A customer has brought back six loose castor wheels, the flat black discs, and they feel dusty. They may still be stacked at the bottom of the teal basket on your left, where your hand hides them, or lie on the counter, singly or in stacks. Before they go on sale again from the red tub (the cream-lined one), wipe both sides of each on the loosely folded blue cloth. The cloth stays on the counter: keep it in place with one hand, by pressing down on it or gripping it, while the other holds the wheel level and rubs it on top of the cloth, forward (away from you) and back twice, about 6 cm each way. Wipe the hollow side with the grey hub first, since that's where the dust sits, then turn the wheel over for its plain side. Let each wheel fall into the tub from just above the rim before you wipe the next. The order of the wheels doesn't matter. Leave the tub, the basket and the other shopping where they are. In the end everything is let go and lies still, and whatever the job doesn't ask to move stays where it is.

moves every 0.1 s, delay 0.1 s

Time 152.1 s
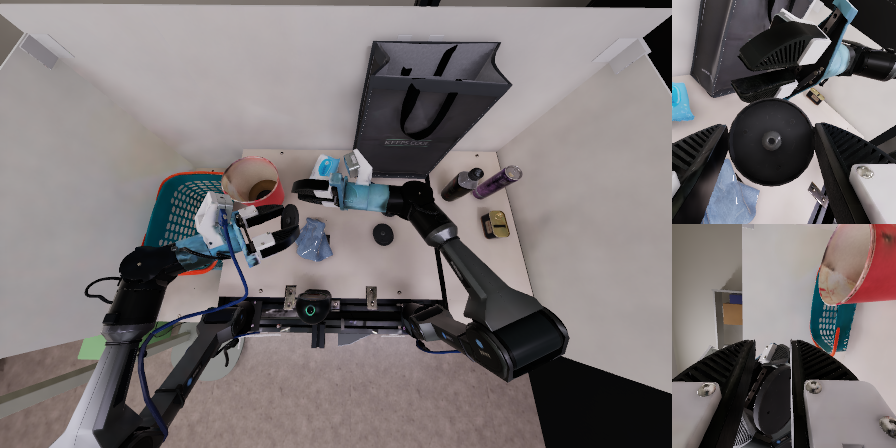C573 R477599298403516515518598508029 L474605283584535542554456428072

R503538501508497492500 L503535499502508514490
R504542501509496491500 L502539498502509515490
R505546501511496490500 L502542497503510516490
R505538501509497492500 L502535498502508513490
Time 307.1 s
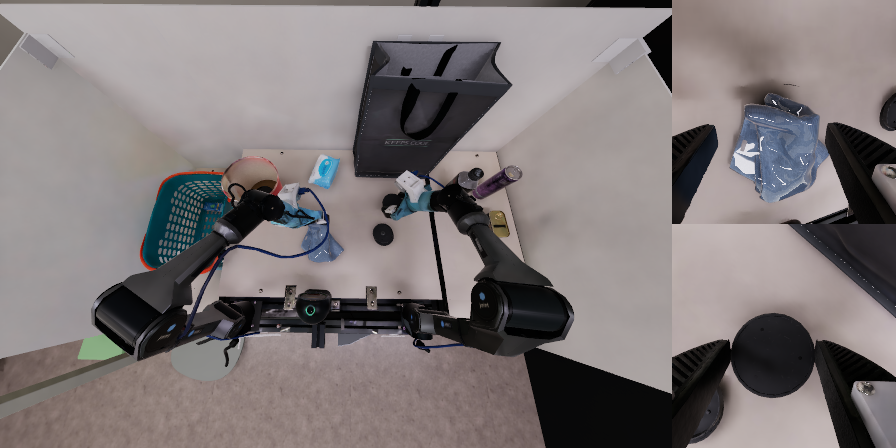C573 R550654318468588536577501564074 L478658295531595508595469499093

R478471487500496499490 L511522500
R479478489501496499490 L510517499
R475482487501495499490 L507513498
R471486485501494499490 L506510497
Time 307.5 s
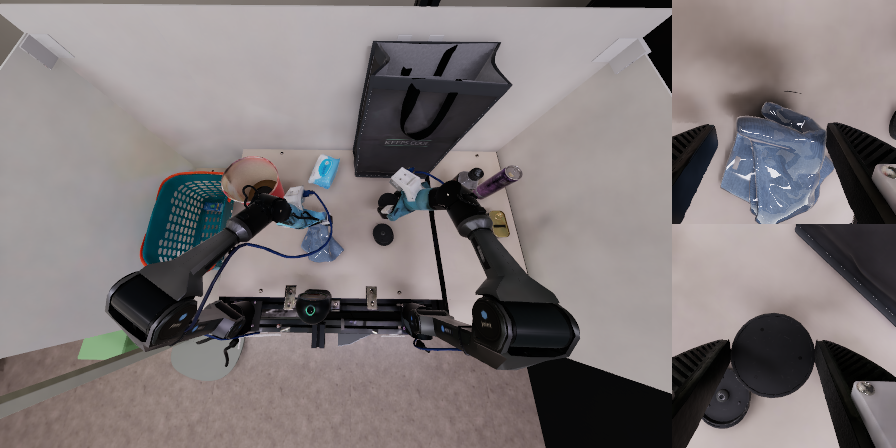C573 R543649314467588534573501568074 L480663296531595508595469500093

R468488481501494499490 L505510496
R465492477500493499490 L505508496
R465495476500493499490 L504507496
R465496477501493499490 L504506496
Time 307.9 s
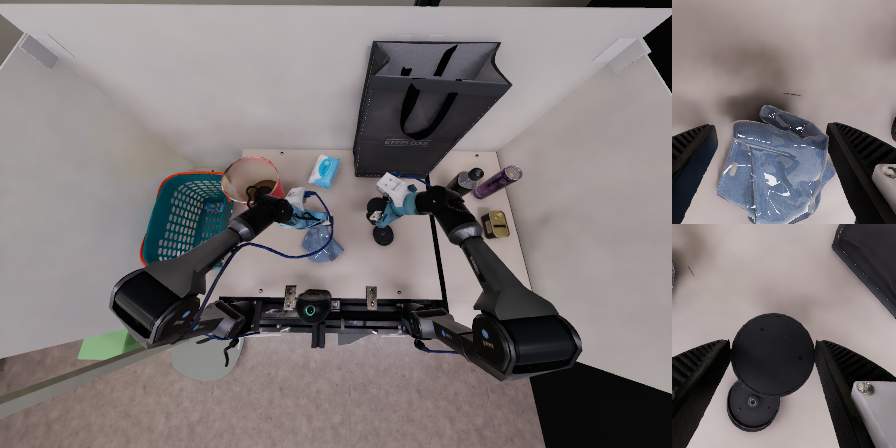C573 R531647307465589530567501574074 L480665296531595509595469500093

R476496484502495499490 L504505496
R476496484503495499490 L503504495500501500460
R474497482503494499490 L503504495500502500460
R469497479502493499490 L503504495500501500465
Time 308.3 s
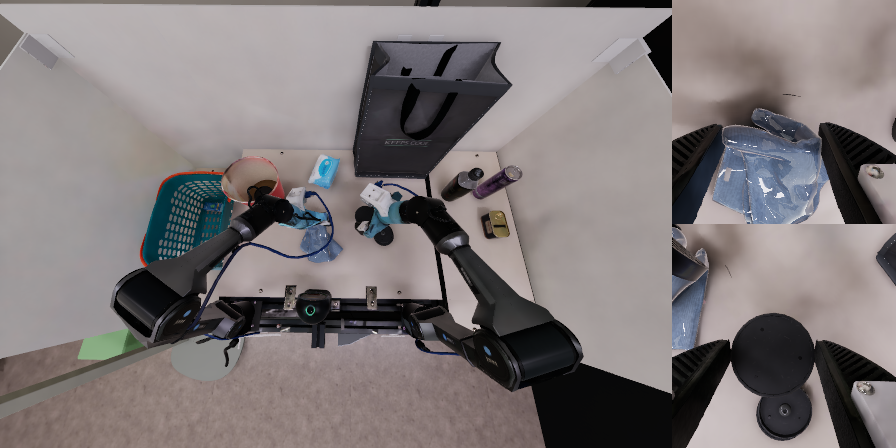C573 R521648300463589527561501579074 L481665296531595509595469499070

R476497484502494499490 L501503496500501500477
R477496483502494500490 L501503496499501500477
R476497480503494500490 L500503496499501500477
R472497475503493500490 L500503496
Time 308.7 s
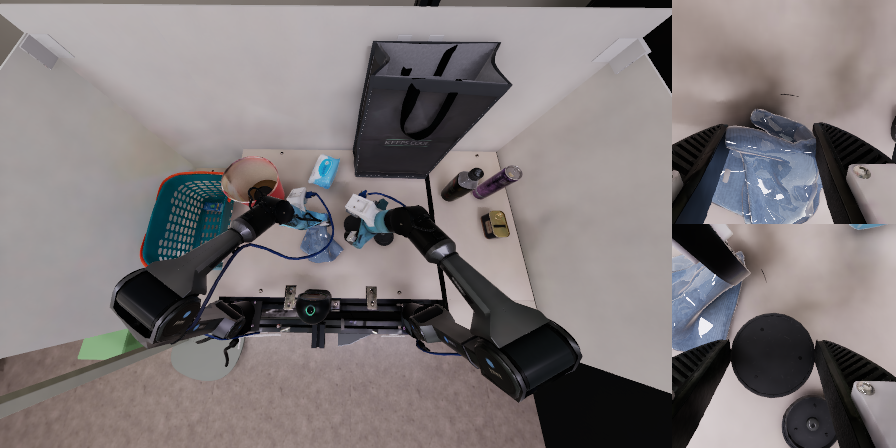C573 R512649293462589523554501584074 L481665296532594509595468498070

R478497481502494500490 L500503497
R479496480502495500490 L498503497499504500490
R478496478502494500490 L496503498499507500490
R475497472502493501490 L495503498499510501490
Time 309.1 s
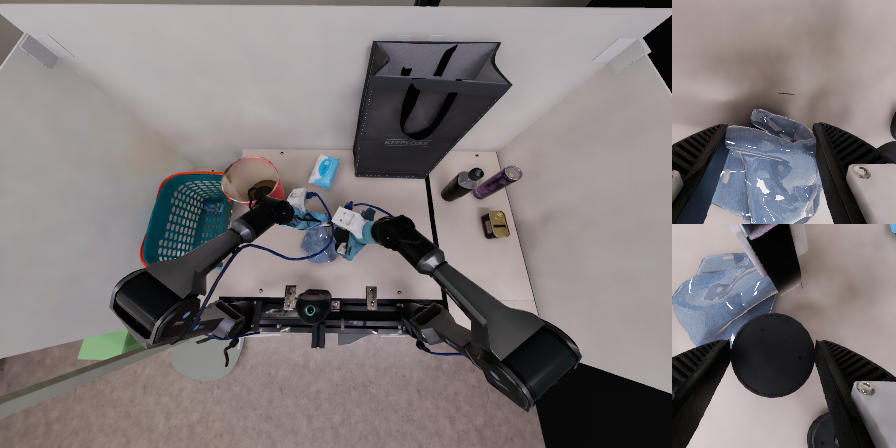C573 R503651285461590520546501589074 L482665295533594509594467494070

R481496479502495501490 L494504499498508501490
R483496480503496501490 L492504500498508501490
R484495481503496501490 L491504502499509501490
R484495481503496501490 L491504502499509502490
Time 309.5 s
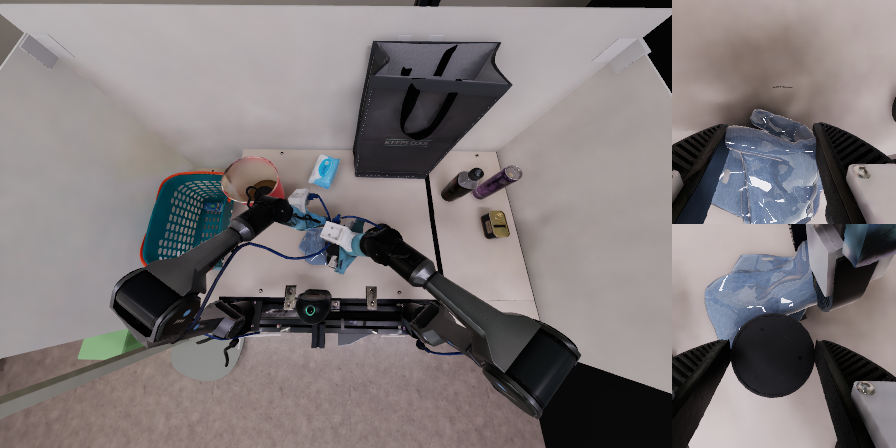C573 R497652276460590516540501592074 L482665294535594505593466485070

R486495484503496501490 L491504503499508502490
R491494491503498501490 L491504504499505502490
R493494494503498501490 L493504503
R494495495502499501490 L495505503
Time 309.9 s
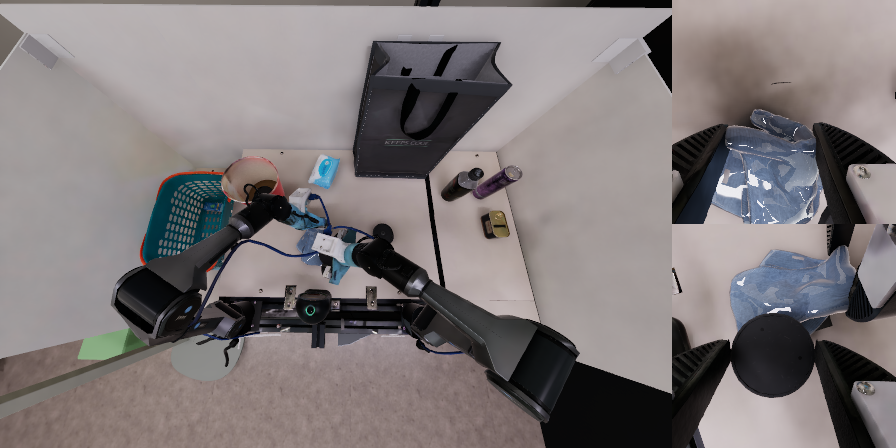C573 R493652270459590514535501594074 L481665294535594502592466478070

R494495495502499502490 L496505503
R494495495502499502490 L496505502
R495495496503499501490 L497505502
R495495496503499501490 L497505502
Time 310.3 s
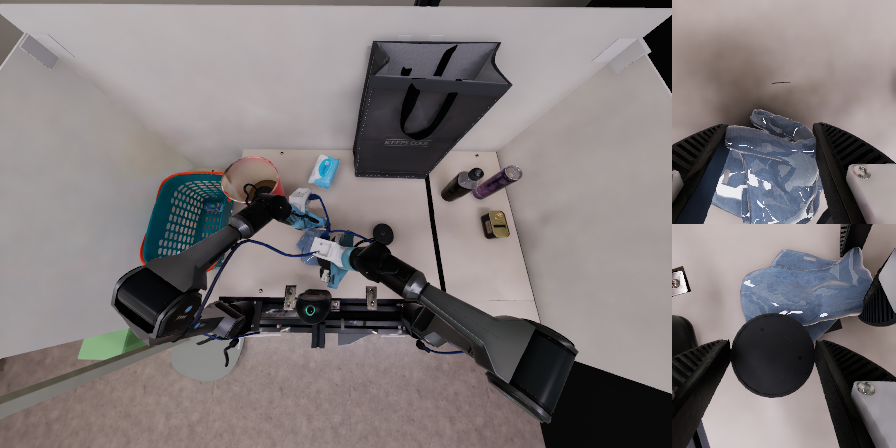C573 R491653267459590513534501594074 L481665294535594502592466478070

R495494497503499502490 L498505502
R496494499503500502490 L498506502
R497493501 L497505502
R498493503 L498505502
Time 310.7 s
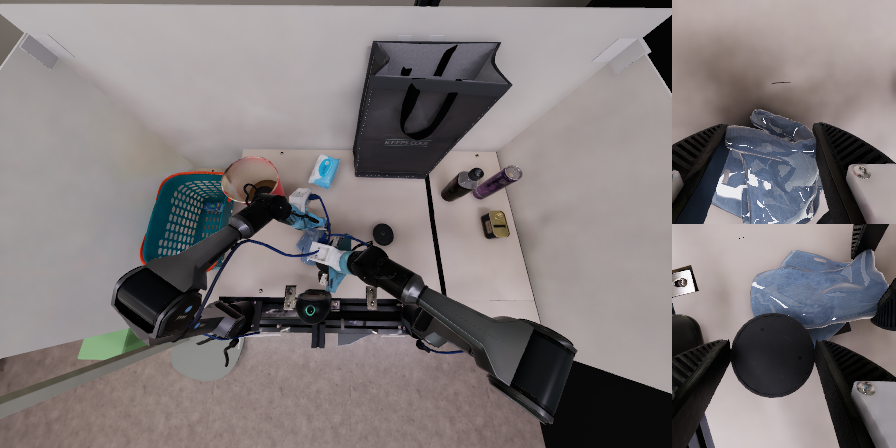C573 R490653265459590513532501595074 L481665294535594502592466478070

R499493504 L498506502
R499493504 L497506502
R499493504 L498505502
R499494504 L498505502
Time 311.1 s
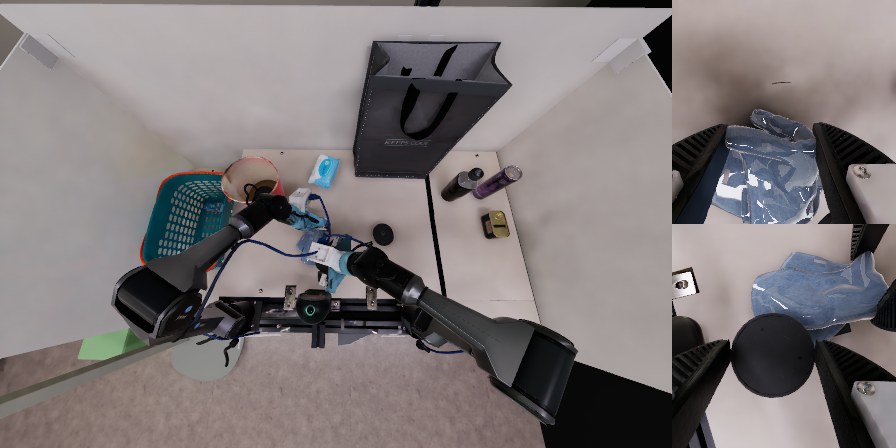C573 R490652266458590514533500594074 L481665294535594502592466478070

R499496503 L498505501
R499498502 L498505502
R499498501 L497505502
L497505501
L498505502
L498505502
L497505501
R503499496500499500490 L497505502
R506499492 L498505502
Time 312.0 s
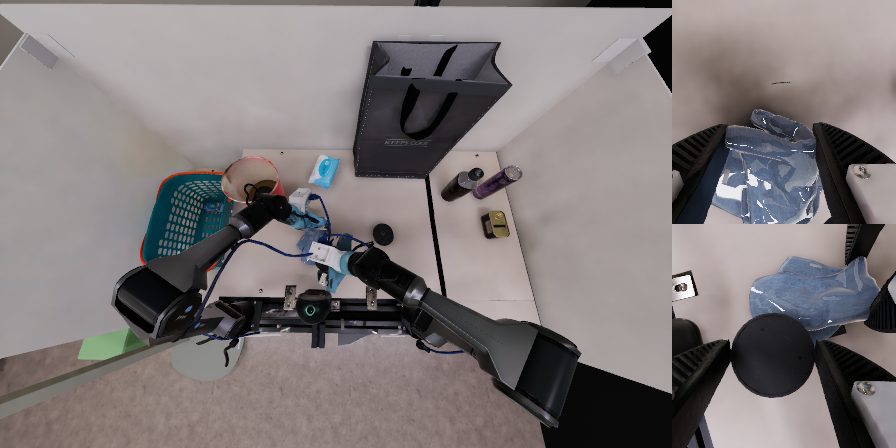C573 R490651266457589516533499594074 L481665294535594502592466478069

R505508492 L498505501
R505518493 L498505502
R503522496 L498505502
R502522497 L498505501
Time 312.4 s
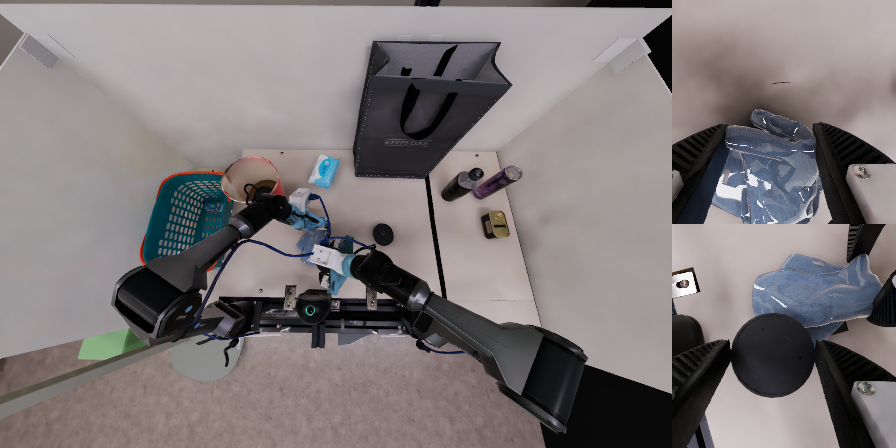C573 R491653265457589517533498594074 L481665294535594502592466478069

R501520497 L498505502
R501518496 L497505502
R501514496 L498505501
R502512496 L498505502
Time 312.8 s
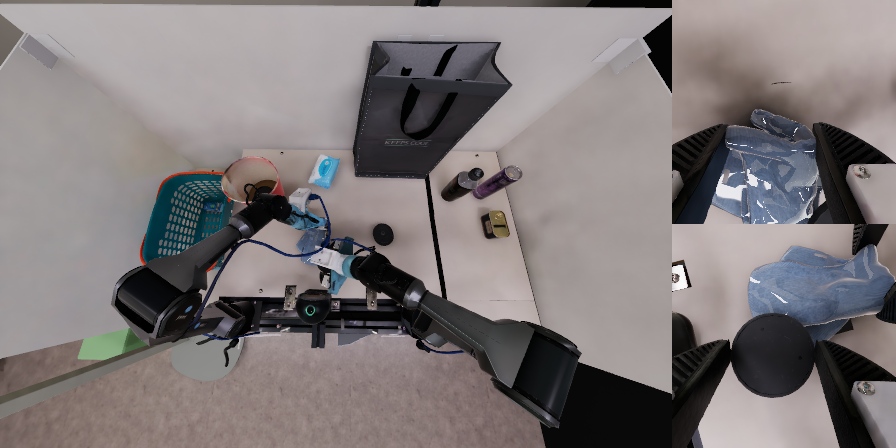C573 R491657265457588517533498594074 L481665294535594502592466479069

R504509506 L497505502
R505507515497499499490 L497505501
R507503528497499499490 L498505502
R508499536 L498505502
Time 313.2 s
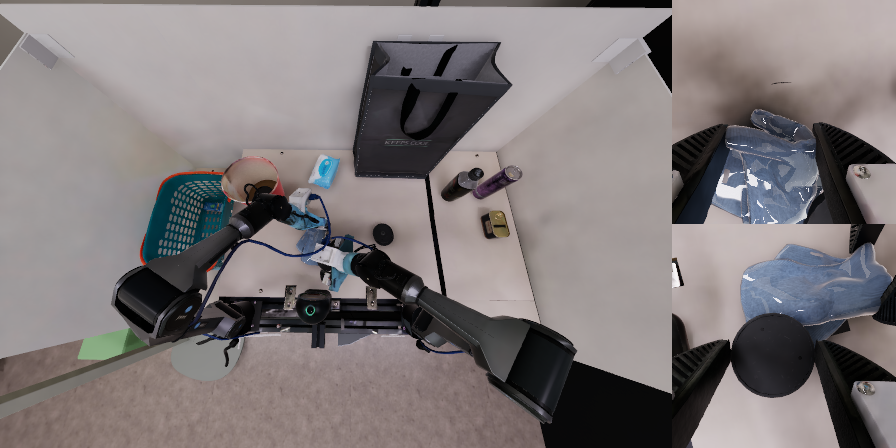C573 R492657269456588516532498595074 L481665294535594502592466479069

R506500527 L498505501
R505503521 L497505501
R504505517 L497505501
R503508500497500498490 L498505501
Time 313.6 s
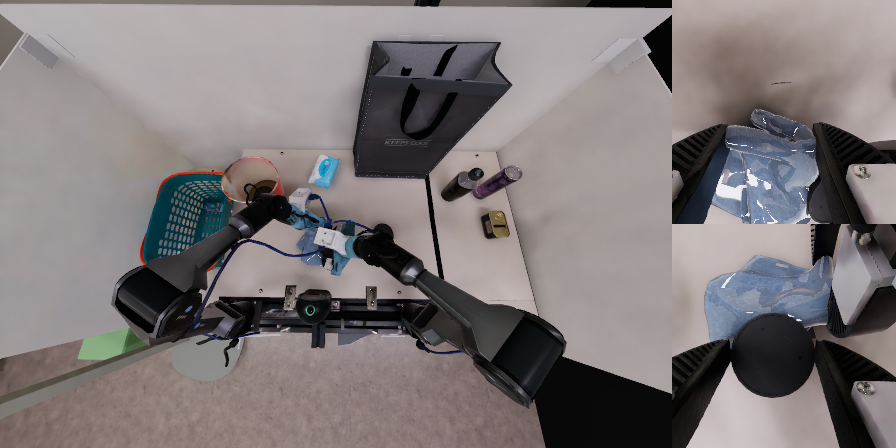C573 R493655279456588517532498595074 L481665294535594502592466479069

R501509484497500498490 L497505501
R498513467497500498490 L497505501
R497515456497500498490 L498505501
R500514464497499498490 L498505501
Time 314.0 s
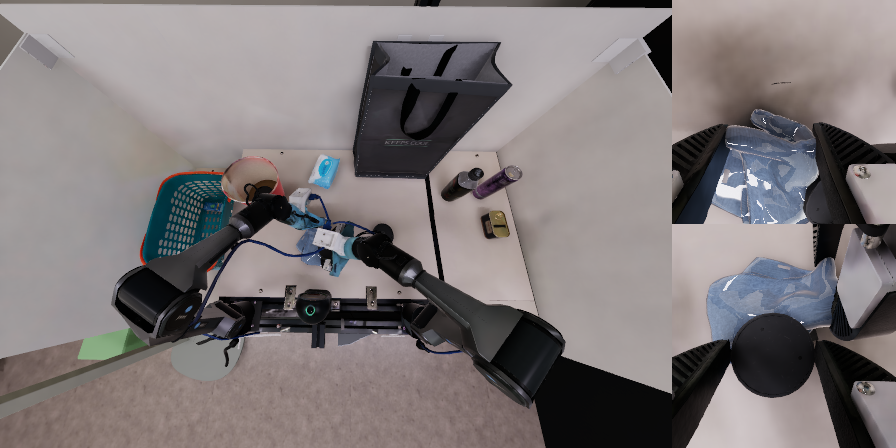C573 R491656273455587518532498595074 L481665294535594502592467478069

R503514470496499497490 L497505501
R504512474497500497490 L497505501
R505509490497500498490 L498505502
R507507506498500498490 L498505501
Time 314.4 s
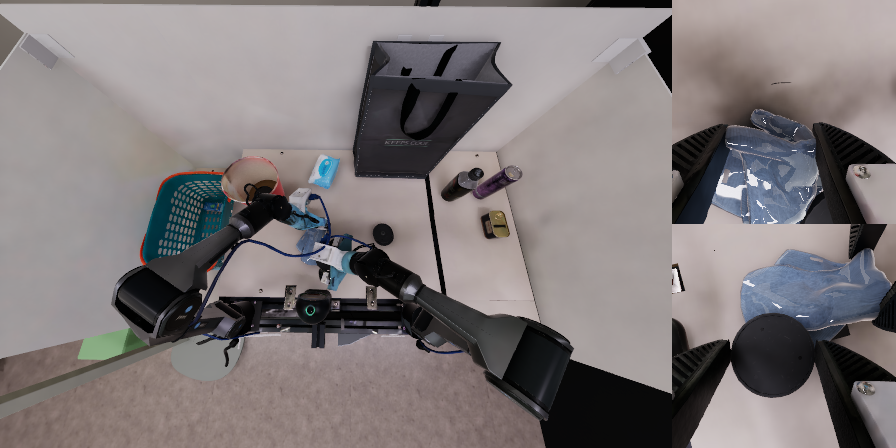C573 R490658266456588516532499595074 L481665294535594502592467478069

R509502524 L497505501
R510499534498500498490 L497505501
R507501527497500498490 L497505501
R506503522 L498505502
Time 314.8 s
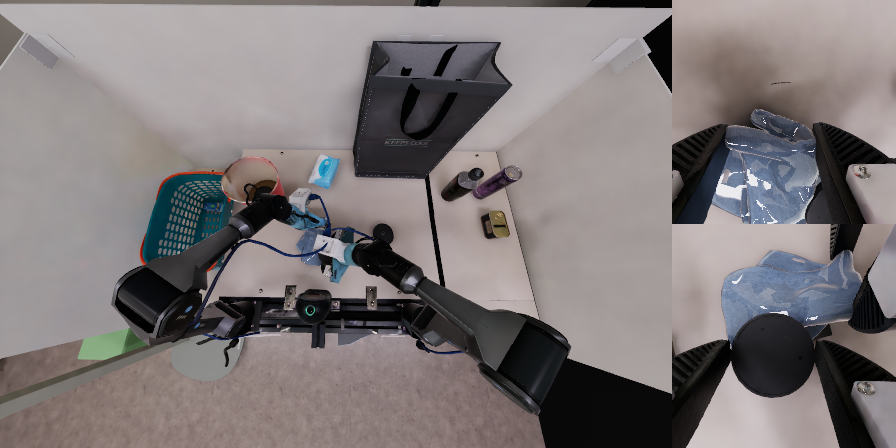C573 R492656275456588517532498595074 L481665294535594502592467478069

R505506517497500498490 L498505501
R503508500497500498490 L497505501
R501510483497500499490 L497505502
R499512473497500499490 L498505501
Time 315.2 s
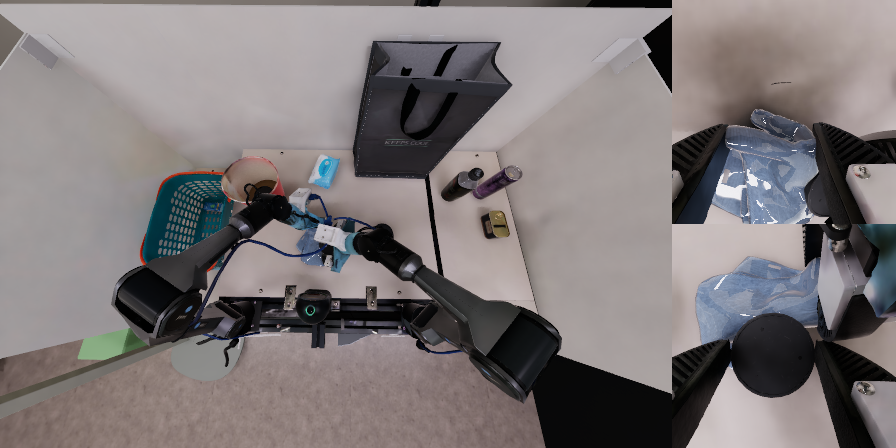C573 R492655279456588517532498595074 L481665294535594502592467478069

R500513469497500498490 L498505501
R501513471496499498490 L497505502
R503513474496499497490 L497505501
R504513477497499497490 L498505501
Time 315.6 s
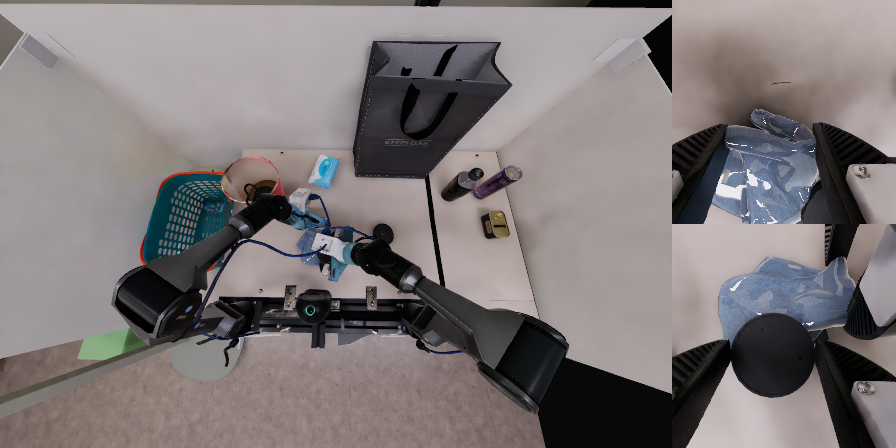C573 R490656272454587518532498595074 L481665294535594502592467478069

R505512482497499497490 L498505502
R505511485497499497490 L497505502
R505510486497500497490 L497505501
R504510485497500497490 L498505501
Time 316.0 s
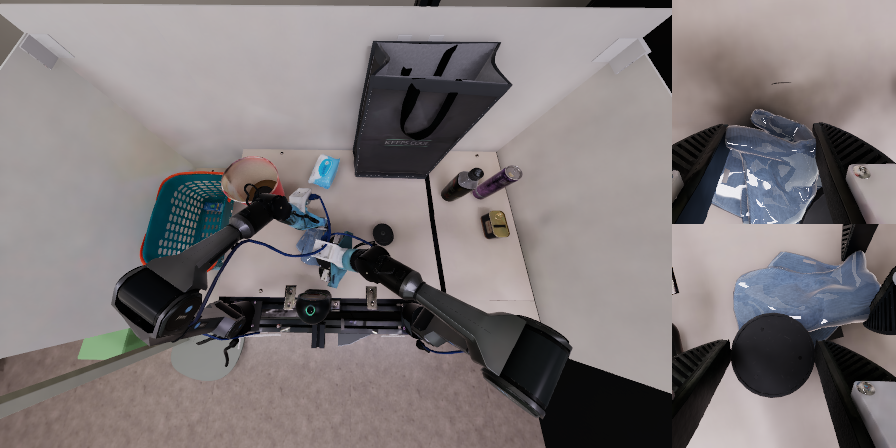C573 R490657268455588517532499595074 L481665294535594502592467478069

R504509485498500497490 L498505502
R504509485498499498490 L497505502
R504508488498499498490 L497505502
R505508492498499498490 L498505501
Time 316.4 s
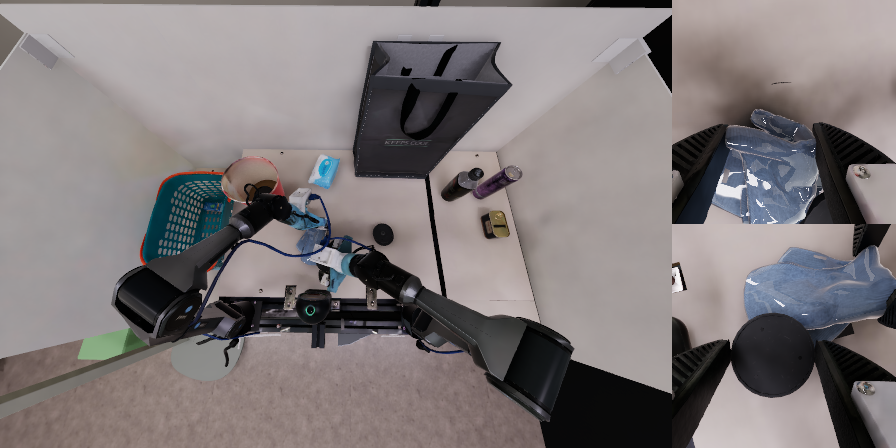C573 R490658266456588516532499595074 L481665294535594502592467478069

R504507494498500498490 L498505501
R505507495 L497505502
R505507495 L497505502
R504507495 L498505502
R504506495 L498505501
R504506496 L497505501
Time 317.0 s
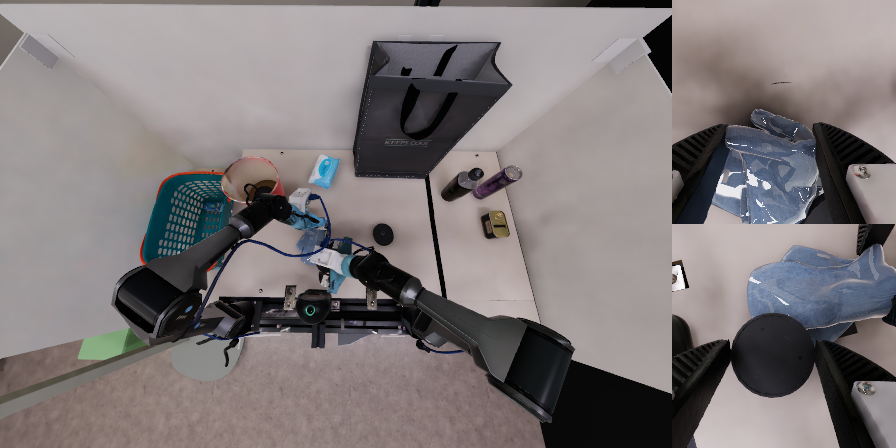C573 R490658265455588517532498595074 L481665294535594502592467478069

R504505496 L497505502
R504505496 L497505502
R503505496 L497505502
R503504497 L497505502
R503504497 L497505502
R503504497 L497505502
R502503497 L497505501
R502503498 L497505502
R502503498 L497505502
R501502499 L497505502
R501502499 L497505502
R501502499 L497505502
R501502499 L497505502
R501502499 L497505502
R501502499 L497505502
R501502499 L497505502
L497505502
L497505502
L497505502
R503492499 L497505502
R506483498 L497505502
R505475498 L497503506
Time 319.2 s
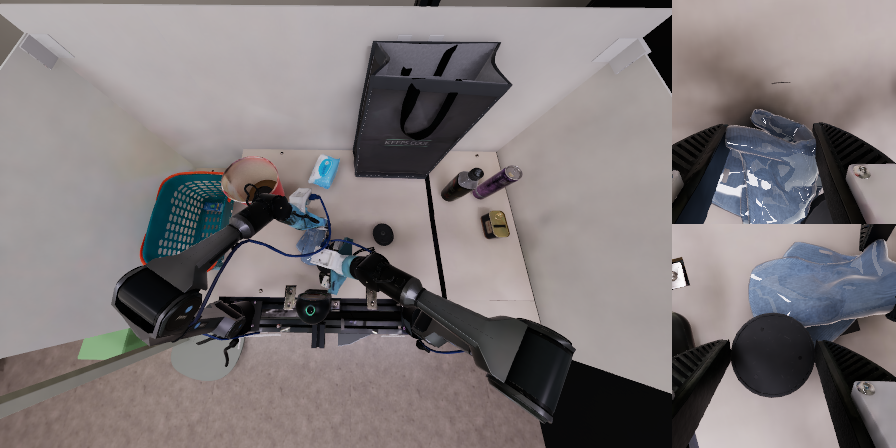C573 R492659263458590514532500595074 L481665294535594502592467478069

R499466503 L497500510
R490455512505501506490 L497500509499499501526
R484447517507502509490 L496501507499499501526
R483447517508502509490 L496501506500499501519
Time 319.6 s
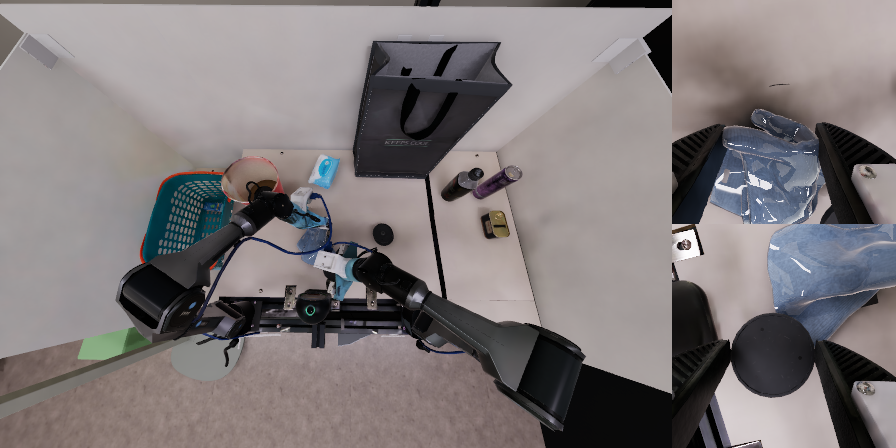C573 R496655259464593508530504595074 L481667294533594500592467478091

R485450517508502509490 L497495507
R482451516504505512490 L494484507
R477450514501508515490 L491475506
R472449515497513518490 L488465505
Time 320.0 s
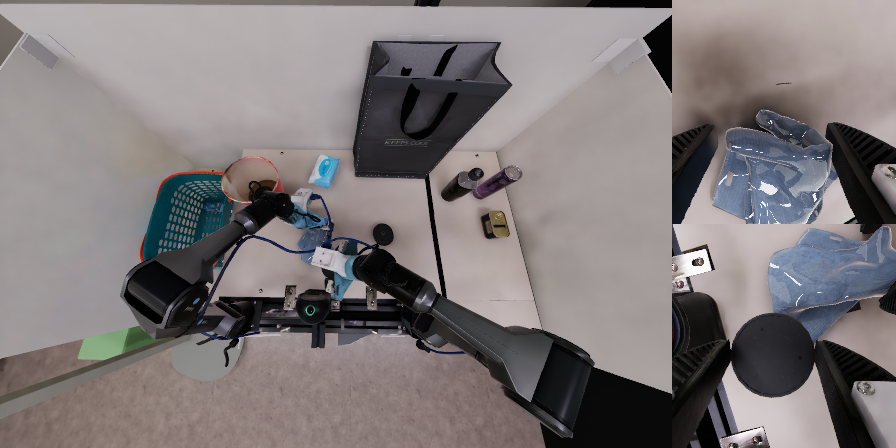C573 R495648260463593507533505594074 L480666294532595499592468479093

R468447514495516521490 L486457504503499499500
R467447515493518522490 L486453504504498495500
R466447515492519523490 L487451503505497491500
R467447516492519523490 L491450504506496486500
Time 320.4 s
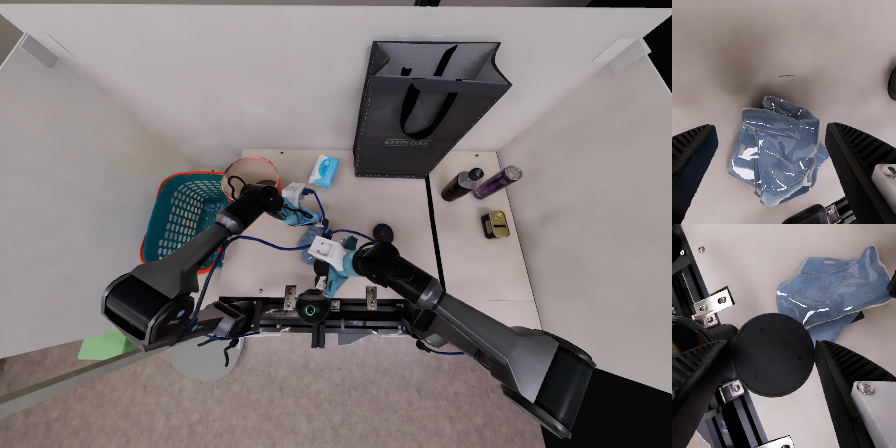C573 R489640261452588503547522586074 L475654294535594501592466480093

R468447517491519523490 L495449503508496483500
R470446518491518522490 L498450502509496481500
R471445519491518522490 L500451501509495481500
R472444520490518522490 L502450502509495481500
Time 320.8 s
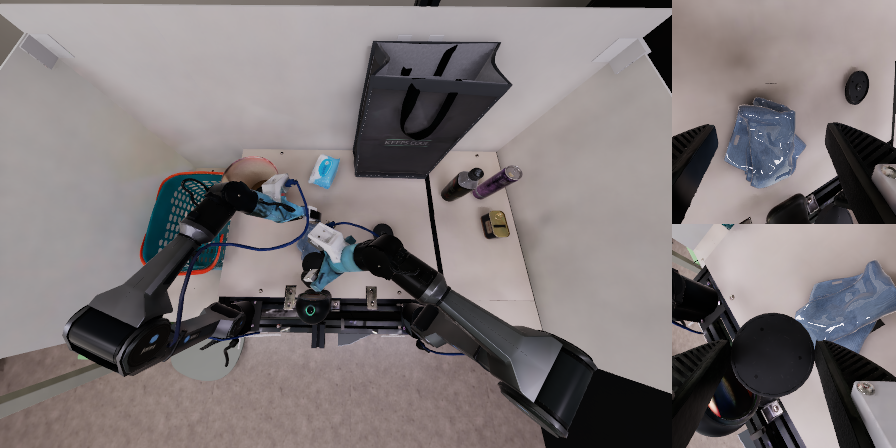C573 R482632262439580500557543570074 L474640295552585510585451481093

R473444520489518522490 L502449502510495481500
R475442521489517522490 L502448502511495481500
R477441521489517521490 L501447502512494481500
R479440522489516521490 L500446502512494481500
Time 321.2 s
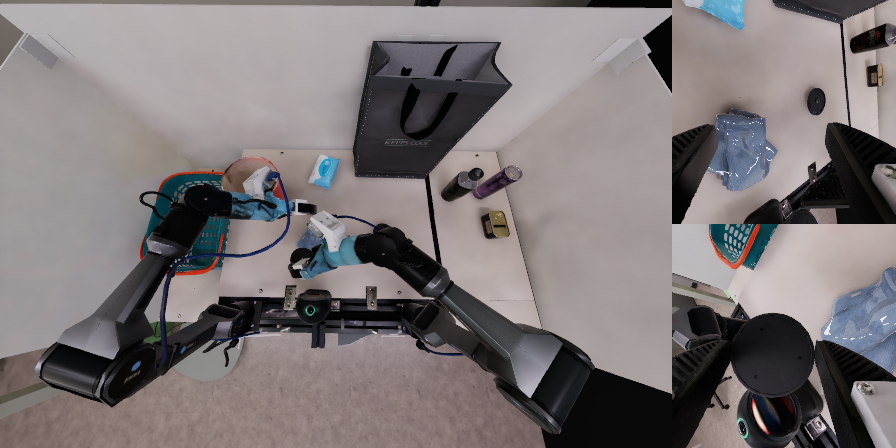C573 R476623264428569498559563550074 L475626296566572521575436482093

R481439523489516521490 L499445501513494482500
R483438523489516521490 L497444501513494483500
R484437523489515522490 L496443501514494483500
R486436524489515522490 L494441500515494484500
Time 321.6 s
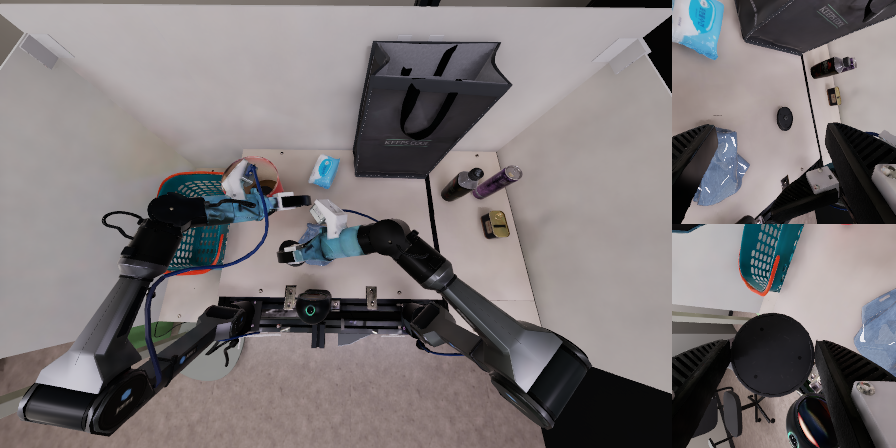C573 R472613268418557498555579528074 L475610297576555534563426478093

R488436524488514522490 L494441499515494484500
R491436525488514522490 L492440498516494484500
R493435525488514522490 L490440497516494484500
R497434526488514522490 L488440496517493485500
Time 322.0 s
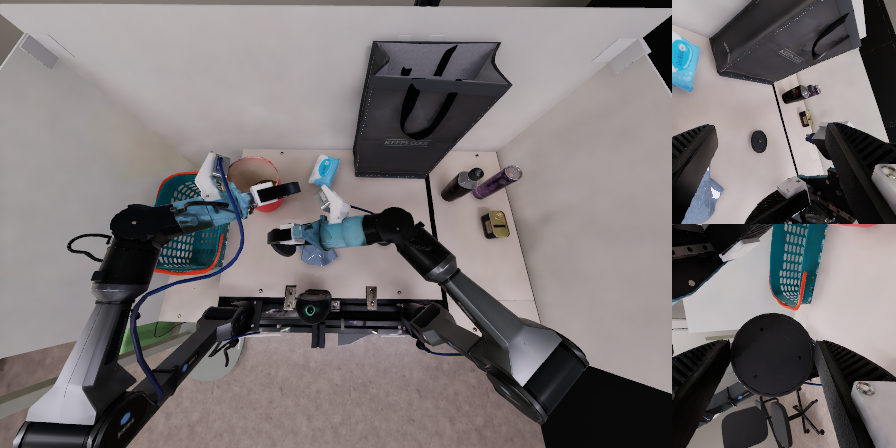C573 R469603273409542500542590505074 L473593298581535547552419471093

R500434526488513522490 L487439494517493485500
R504433528489513523490 L486441491518493486500
R507432528489513523490 L484442490518493487500
R509429530489513523490 L484450486517494488500
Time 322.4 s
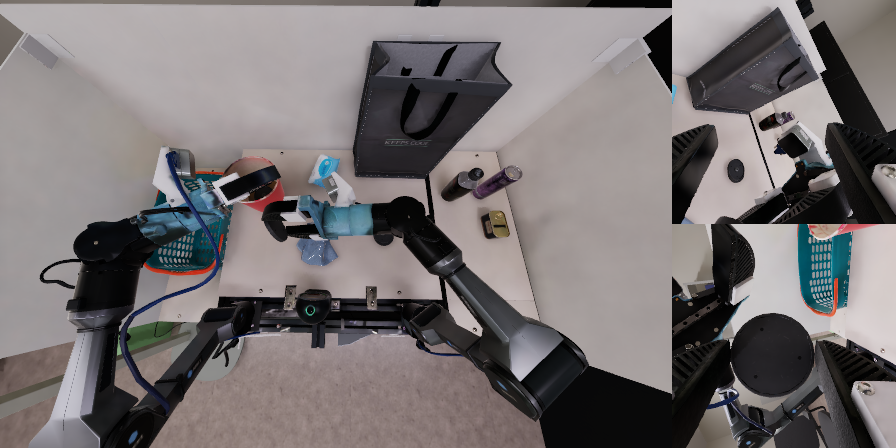C573 R469591279404526506525595482074 L468576297581514558542418462093

R510427531489512523490 L484458482517494489500
R509435526493509520490 L490472482513496491500
R507446519498507515490 L495482484510498494500
R506455513501505511490 L497488487507499496500
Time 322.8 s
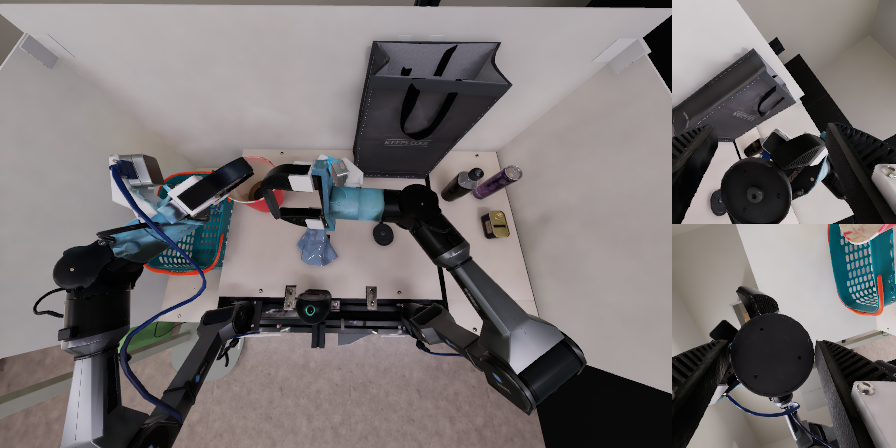C573 R470580287401511512506594467074 L464567294577498564536419454093

R506460510502504509490 L498490489506499498500
R506461509503504509490 L498490490506499498500
R506462508503505509490 L499490490506500499500
R506462508503505508490 L499491490506500499500
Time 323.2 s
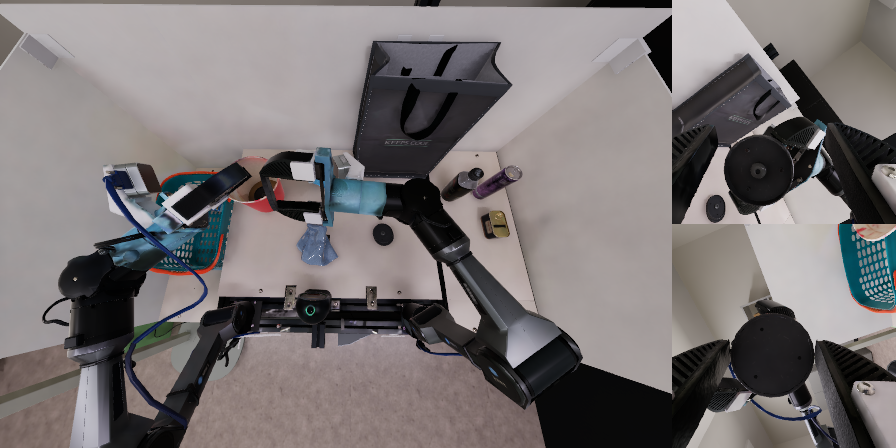C573 R470577289401507513502593463074 L463567293576495565535419452093

R506462508504505508490 L499491490505500498500
R506464508504505507490 L500492491505500499500
R507467507505505506490 L500492493504500499500
R507469507505504506490 L500492494504500500500
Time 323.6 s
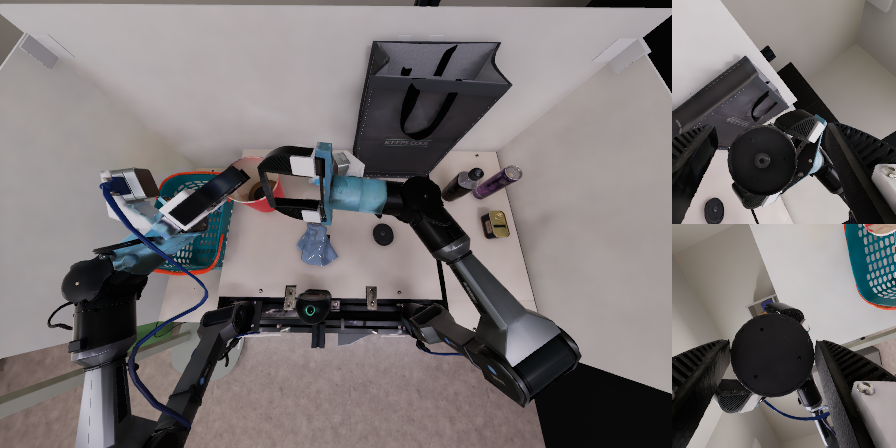C573 R469575289401506513500592462074 L463567292576493565534420451093

R507470506506504506490 L500492495503500500500
R506470505506504506490 L501492494503500500500
R506470504506504505490 L501493495
R506474503506504504490 L501494497
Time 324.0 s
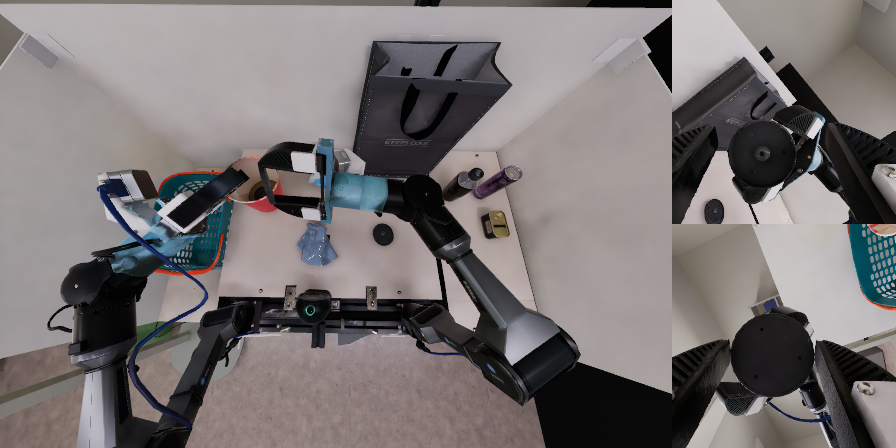C573 R470572291401503514498593463074 L463566291576492565534421450093

R505482502504503503490 L500496499
R503489500502502502490 L500497500
R502495500 L500498500
hold
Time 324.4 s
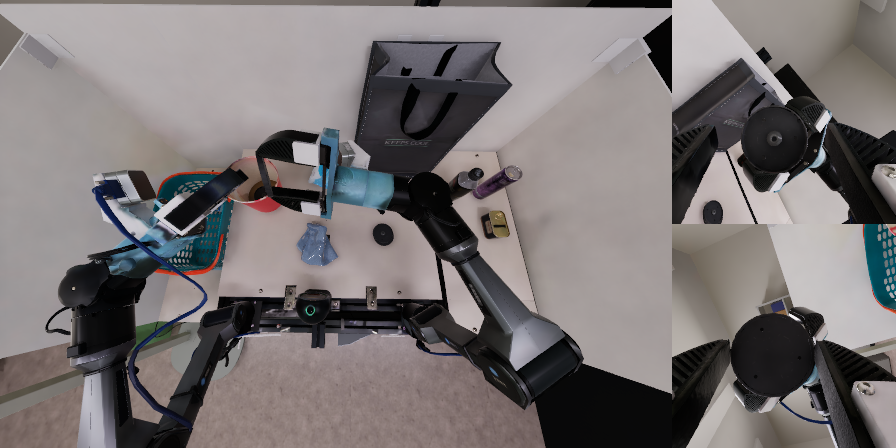C573 R471568291401500517494594466074 L463565290576491564534421449093

hold
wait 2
R500500499501499500490 L506502501
L511503502501500499500
L511503503
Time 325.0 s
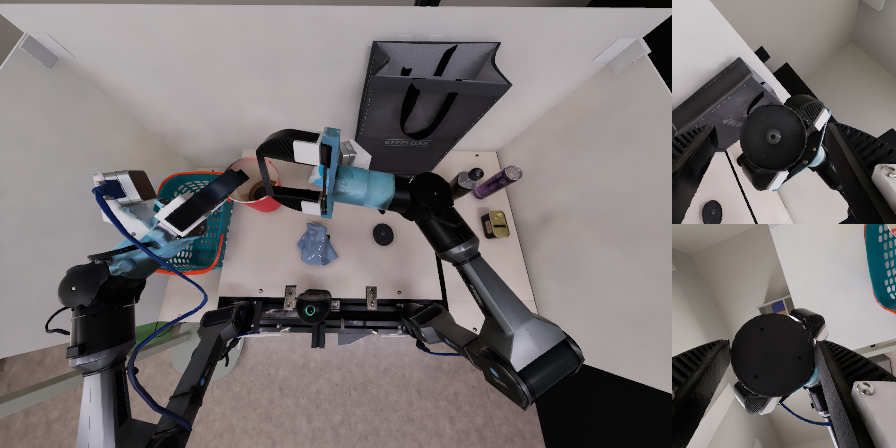C573 R471568291401500517494594467074 L465564290577490563533422447093

R499500498 L508505506
R499500498 L507506506
R499500498 L507507505
R499501498 L505507505
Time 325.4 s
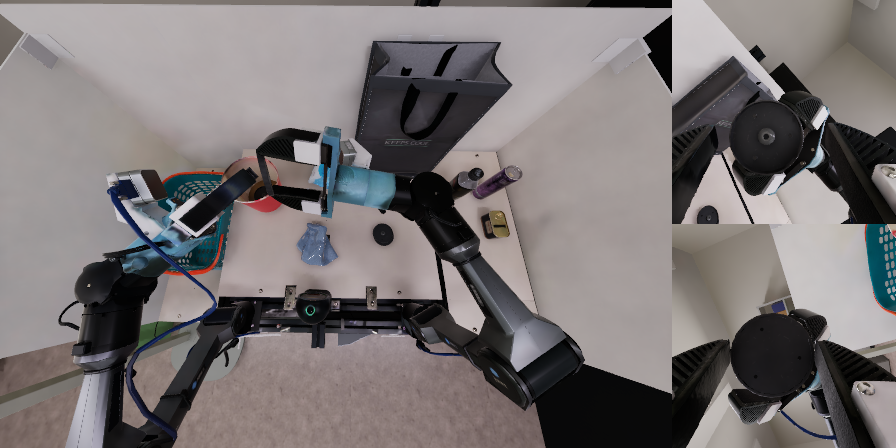C573 R471567291401500517494594467074 L468564290577489563533423446093

L505507506
L505507506
L504508506
L503508506
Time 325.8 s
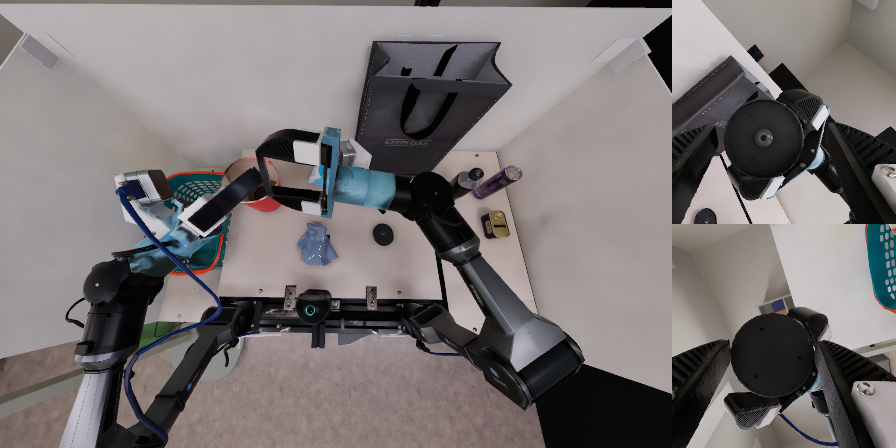C573 R471567291401500516494594467074 L470564290576488563533423445093

L502508506
L501508505
L500508505
L500508505
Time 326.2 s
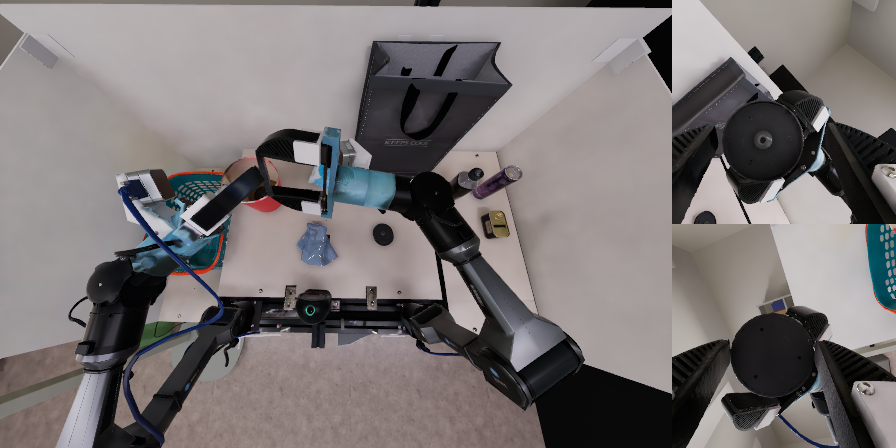C573 R471567291401500516494594467074 L470564291576488564533423445093

L500508505
L500508504
L500506503
L500504502
L500502502
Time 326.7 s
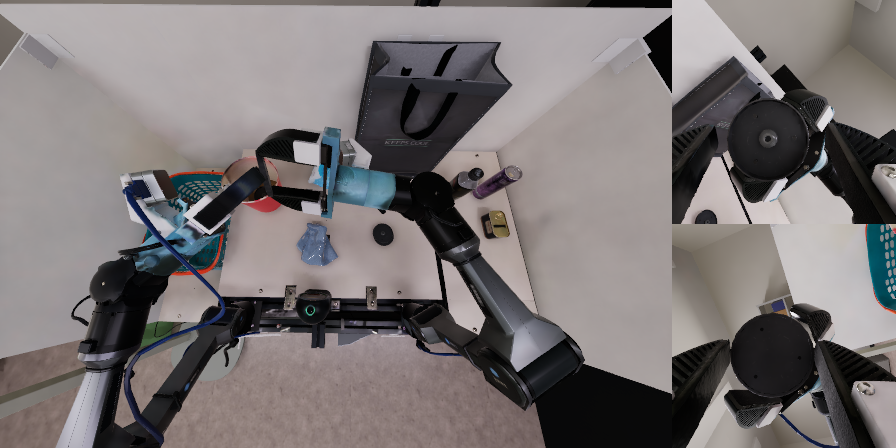C573 R471567291401500516494594467074 L470565291576489564534422447093

hold
hold
hold
hold
L500500500500500500462
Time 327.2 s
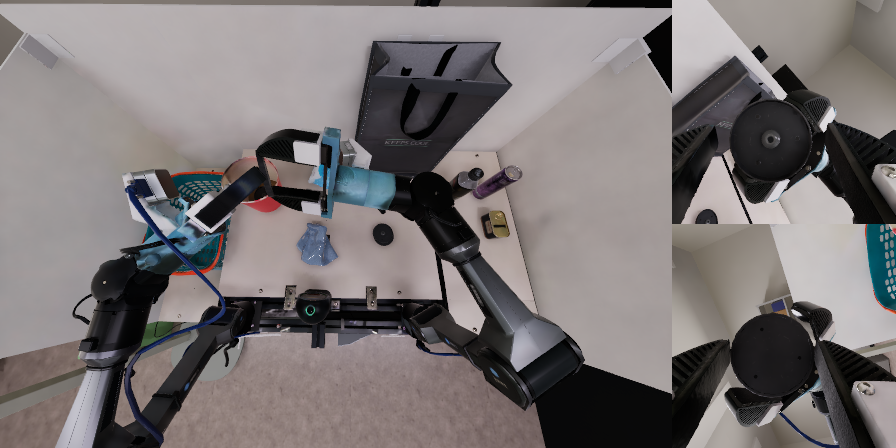C573 R471567291401500516494594467074 L470565292576489565534422447093

L500500499500500500462
L500500499500500500475
L500500500500500500485
L500500500500500500485
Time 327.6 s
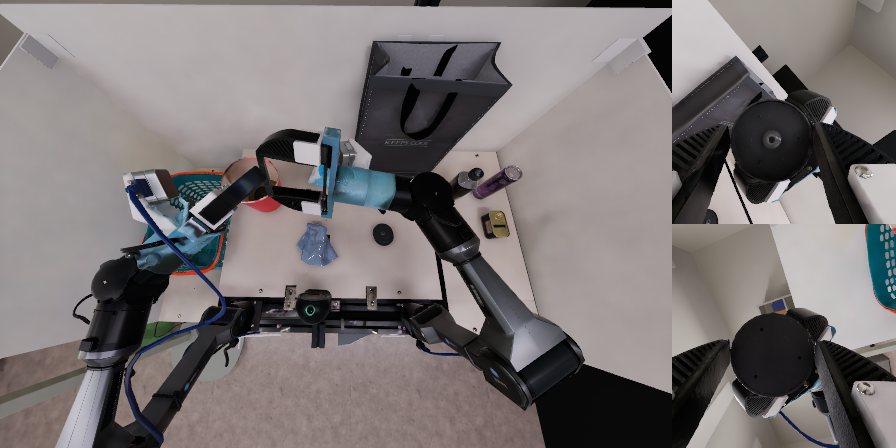C573 R471567291401500516494594467074 L470566292575489565534422447071

L500500500500500500485
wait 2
R500500500501499500514
R500500500501499500514
R500500500501499500511
hold
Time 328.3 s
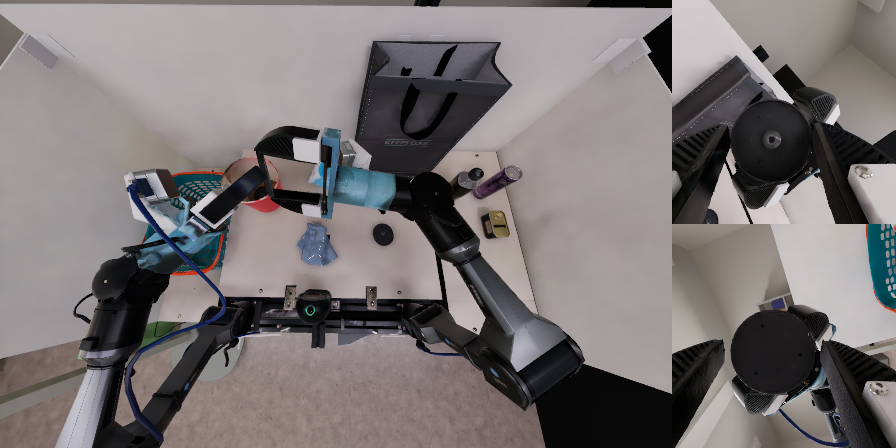C573 R471567290401499515494594467085 L470566292575490565534422448071

R500500502
R501500502
hold
R504500502 L497499498
R507501503 L494498497
